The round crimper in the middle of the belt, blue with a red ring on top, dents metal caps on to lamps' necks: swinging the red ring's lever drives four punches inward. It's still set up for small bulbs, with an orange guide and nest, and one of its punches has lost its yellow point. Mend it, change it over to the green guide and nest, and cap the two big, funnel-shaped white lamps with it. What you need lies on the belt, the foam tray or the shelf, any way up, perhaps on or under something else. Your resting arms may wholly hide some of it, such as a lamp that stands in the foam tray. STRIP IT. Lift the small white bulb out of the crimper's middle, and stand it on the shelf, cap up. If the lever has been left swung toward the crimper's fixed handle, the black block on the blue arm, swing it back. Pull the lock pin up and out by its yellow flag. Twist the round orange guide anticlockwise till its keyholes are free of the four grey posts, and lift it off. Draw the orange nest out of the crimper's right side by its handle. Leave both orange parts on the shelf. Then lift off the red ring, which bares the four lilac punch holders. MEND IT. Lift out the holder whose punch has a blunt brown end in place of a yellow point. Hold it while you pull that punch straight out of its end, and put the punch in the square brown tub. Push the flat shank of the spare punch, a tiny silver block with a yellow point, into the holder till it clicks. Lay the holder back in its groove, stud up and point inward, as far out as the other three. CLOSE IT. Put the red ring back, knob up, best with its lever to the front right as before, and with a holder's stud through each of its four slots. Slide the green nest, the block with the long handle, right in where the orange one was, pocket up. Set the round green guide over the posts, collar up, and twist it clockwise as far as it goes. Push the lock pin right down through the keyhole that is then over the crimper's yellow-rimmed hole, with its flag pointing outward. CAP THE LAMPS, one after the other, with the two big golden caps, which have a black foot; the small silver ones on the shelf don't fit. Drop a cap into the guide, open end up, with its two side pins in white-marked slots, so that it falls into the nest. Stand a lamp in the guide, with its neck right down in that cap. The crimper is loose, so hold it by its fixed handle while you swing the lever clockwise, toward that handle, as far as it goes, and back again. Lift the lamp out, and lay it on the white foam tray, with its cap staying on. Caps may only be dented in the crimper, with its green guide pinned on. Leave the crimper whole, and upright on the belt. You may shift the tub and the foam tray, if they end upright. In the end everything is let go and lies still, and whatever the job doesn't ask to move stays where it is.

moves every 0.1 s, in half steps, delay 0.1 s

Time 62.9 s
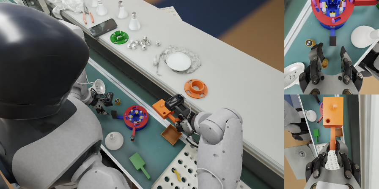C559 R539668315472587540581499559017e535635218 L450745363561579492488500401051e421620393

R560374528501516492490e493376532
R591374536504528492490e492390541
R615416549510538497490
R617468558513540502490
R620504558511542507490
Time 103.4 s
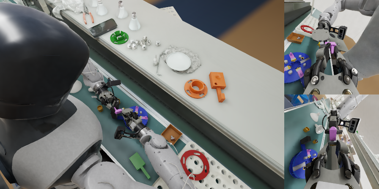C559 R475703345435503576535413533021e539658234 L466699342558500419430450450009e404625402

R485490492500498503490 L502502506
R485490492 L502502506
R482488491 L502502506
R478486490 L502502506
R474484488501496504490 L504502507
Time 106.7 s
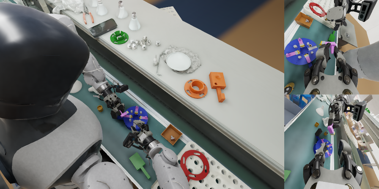C559 R490710329443520580553436555038e534649216 L473712342558542430451449429010e416610393

R569542468459518516500 L520546493535496536491e550456445
R571540469459518516500 L525542492534496534491
R572540471459518516500 L526542491533496533491
R569538470460518518500 L525544492534496534491
R566536473463518515500 L525544492534496534491
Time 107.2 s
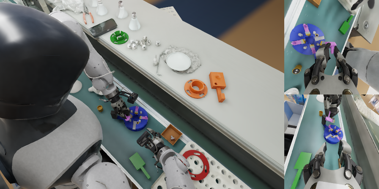C559 R506721320449542575571472564038e531646211 L478726342541578452472461412010e430601378

R562532474466516513500 L528544492534496534491e542508451
R551526480472512510500 L529546491534496534491e537524466
R544520487478510508500 L531544484530494532491
R529512491485506504500 L527544482528494534491
R520508496493504501500 L525544487530496532491e543562467
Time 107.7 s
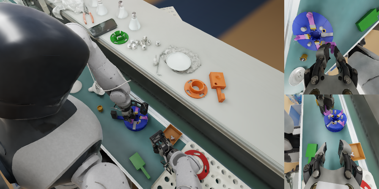C559 R517729314451555567580498560038e531646211 L484738343513598483487484402009e442604364

R513502500 L525542489525498526491e532570486
R507500502 L521538482518496521491
R506498500 L514530488512496514491
R506498500 L508524491505498506491e508544509
R507498502 L502520499e497538531
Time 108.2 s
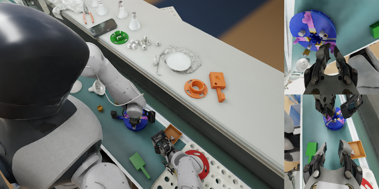C559 R519730313451556567581500559038e531646211 L488747342493600503491502400009e450617356

R505500503 L501518489
R504500502 L501510492
L500504497e499510508
Le498508507
L499502496
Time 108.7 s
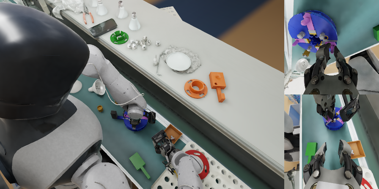C559 R519730314452556567581499559038e531646211 L488749342492600503492502400009e449622360

L499502496
L499502496
hold
hold
hold
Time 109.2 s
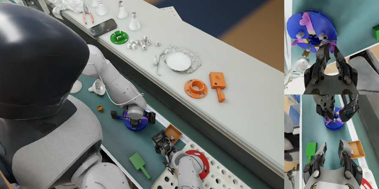C559 R519730314452556567581499559038e531646211 L488749341492600503492502400009e449623361

hold
L499504498500500497491
L499506498501500492491
L496504498500500494491e489510527
Le489514530
L499506496
L497510497
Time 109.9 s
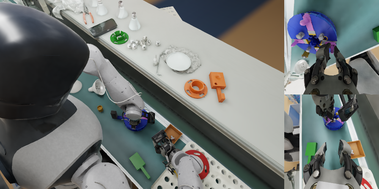C559 R519730314452556567581499559038e531646211 L488750341496600503492503400009e448625364

L498508501
L498508501e494516515
L501508502e493518516
L500510497
L500510500
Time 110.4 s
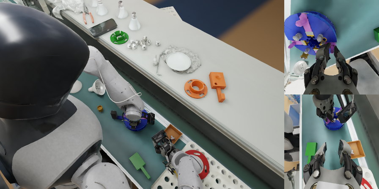C559 R519730314452556567581499559038e531646211 L488752341496600503492503400009e447628366

L498510501
L498510501
L498510501
L498510501
L498510501e496514508
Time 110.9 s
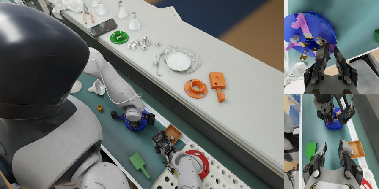C559 R519730314452556567581499559038e531646211 L488755341496600503492502400009e447630366

L498506501e495510510
L500500500
hold
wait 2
R508502491494506500500 L500500500500500500517
R516506481489512499500 L500500500500500500517
